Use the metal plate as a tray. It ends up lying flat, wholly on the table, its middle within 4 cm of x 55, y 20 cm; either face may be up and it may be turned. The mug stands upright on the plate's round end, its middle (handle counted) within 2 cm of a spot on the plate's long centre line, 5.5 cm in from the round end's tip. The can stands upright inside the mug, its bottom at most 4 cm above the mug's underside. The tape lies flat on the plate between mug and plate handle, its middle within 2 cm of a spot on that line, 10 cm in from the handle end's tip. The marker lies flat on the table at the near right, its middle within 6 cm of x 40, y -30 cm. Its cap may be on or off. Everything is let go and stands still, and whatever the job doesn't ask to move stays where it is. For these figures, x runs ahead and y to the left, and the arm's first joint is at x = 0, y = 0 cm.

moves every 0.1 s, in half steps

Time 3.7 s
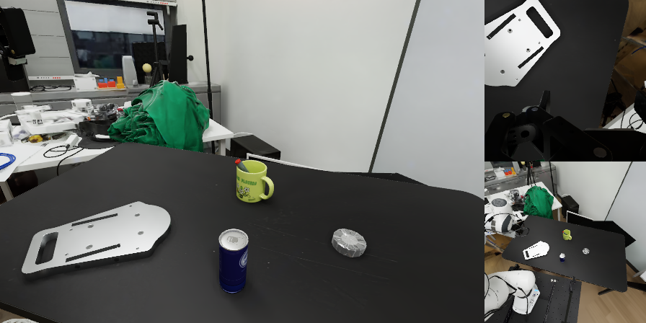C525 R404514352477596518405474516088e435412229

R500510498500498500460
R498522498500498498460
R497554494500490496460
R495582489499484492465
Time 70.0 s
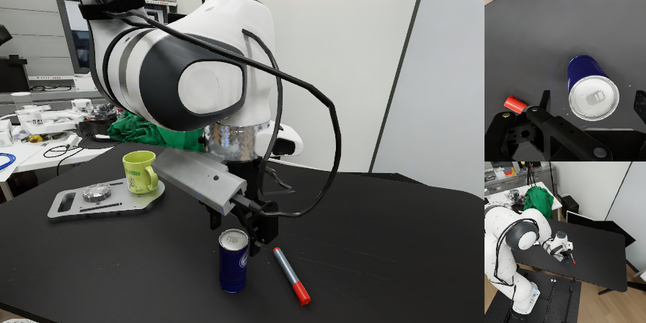C525 R501578331500600500425500566088e458419285

R500500500500500500460
R500498500500500500460
R500498500500500500460
R500498500500500500460
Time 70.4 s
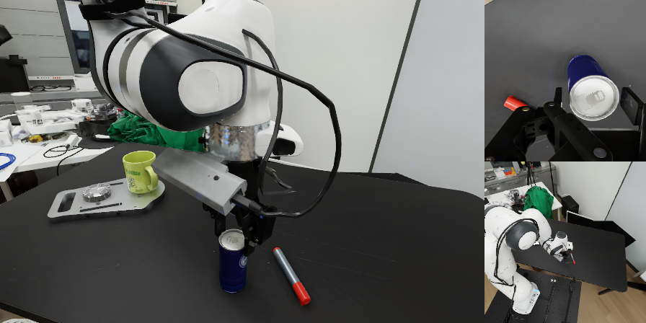C525 R501578331500600500425500566065e458419285

R500498500500500500460
R500498500500500500460
R500486500500500500460
R500474500500500500460
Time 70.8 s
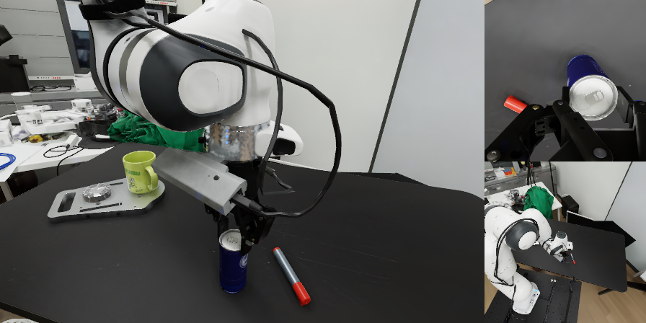C525 R501578331500600500425500566052e457419285

R486448515500500500460
R473422527
R439400560
R413388585
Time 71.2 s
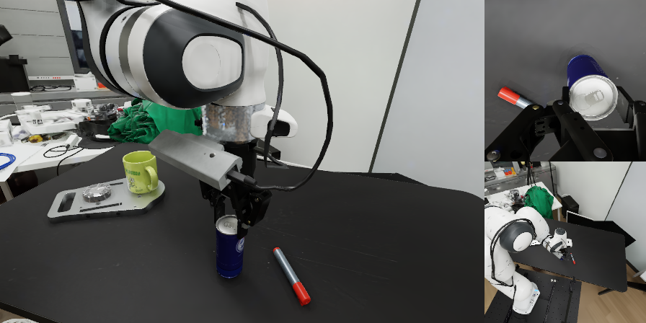C525 R498571337499600500424499566052e454416282

R391390603
R382398610
R381412612
R385422615
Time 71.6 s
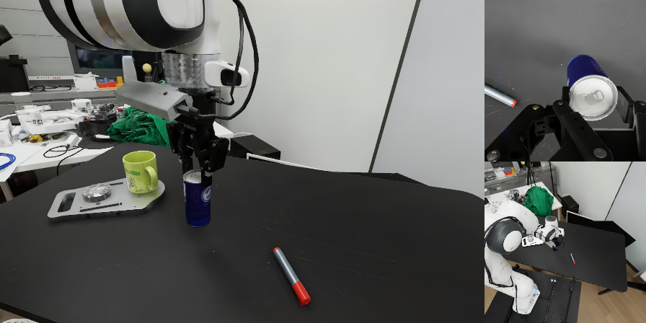C525 R480558355498600502424498565052e446413277

R389430615496504498490
R391436617496504496490
R393442619494504495490
R394450624494504495490
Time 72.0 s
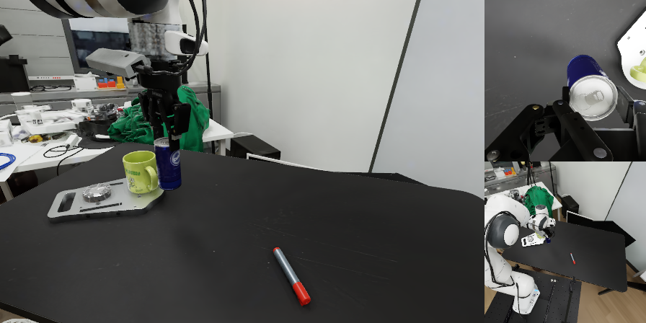C525 R462548373498600502424497565052e441413279

R394460628494504495490
R396468632494504495490
R402476626495504493490
R408482623493504493490
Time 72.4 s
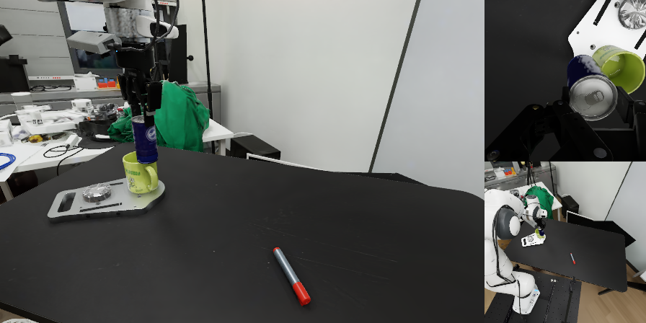C525 R444543392497600502424496565052e439417287

R424492607493504493490
R440498594495504493490
R465508569495504491490
R481512546495504491490
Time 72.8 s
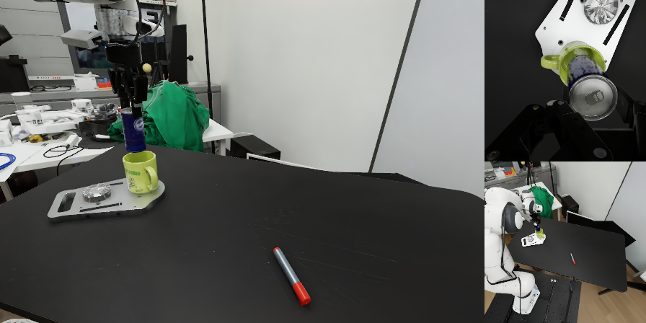C525 R433542404496600502424496565052e437421297

R495510526495504491490
R503504512497504492490
R508498505497504492490
R508494501497504492490
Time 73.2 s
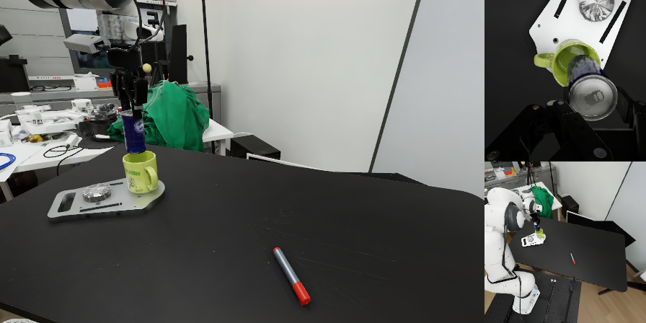C525 R432544407496600501424496565052e436423300

R508492501497504492490
R506492499497504492490
R504494498497504494490
hold
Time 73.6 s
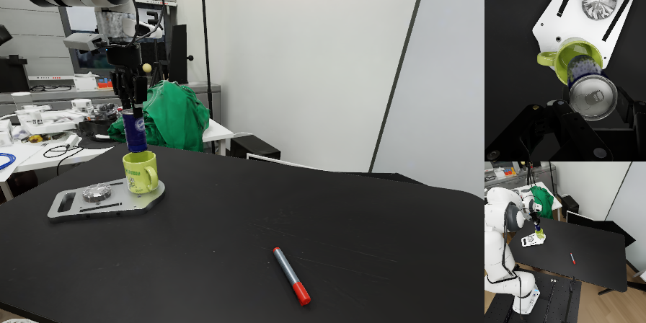C525 R433543407499600500425499566052e436423300

hold
hold
hold
hold
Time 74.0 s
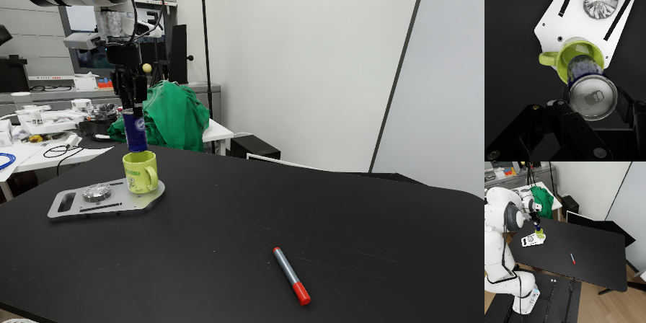C525 R433543407500600499425500567052e436424300

hold
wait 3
R500530504
R502560504
R501580508
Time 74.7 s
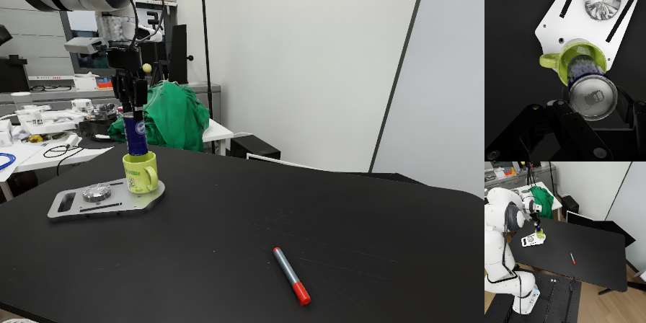C525 R433547406500600498425501567052e436425301

R501594510
R501592510
R501582508
R499566508
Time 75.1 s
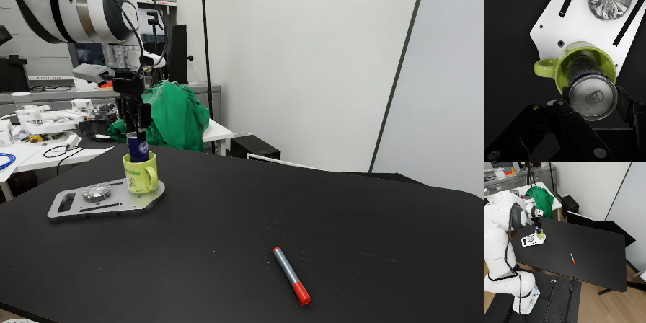C525 R433560406500600497425502567052e436430308

R499540508
R499530506
R501522506
R502522504
